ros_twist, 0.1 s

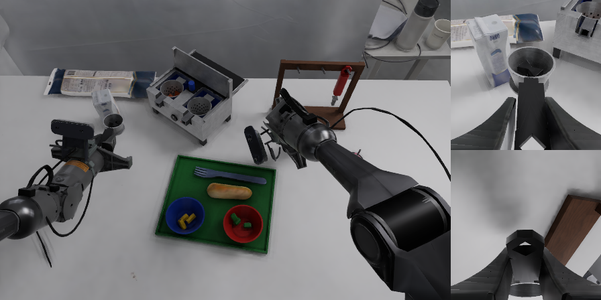R 495 -173 68, 45 -23 -87, 88 28 38, 20. L 457 246 105, 88 -9 -47, -14 -99 -6, 20. Camera 39 -18 722, 54 0 -84, 0 -100 0

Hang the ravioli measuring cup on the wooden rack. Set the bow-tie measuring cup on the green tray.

right_twist: {linear: {x: 0.035, y: 0.005, z: 0.062}, angular: {x: 0.86, y: -0.42, z: -1.10}}
right_gripper: {position: 0.000}
left_twist: {linear: {x: 0.082, y: -0.225, z: 0.092}, angular: {x: 0.70, y: 0.32, z: -0.75}}
left_gripper: {position: 0.000}
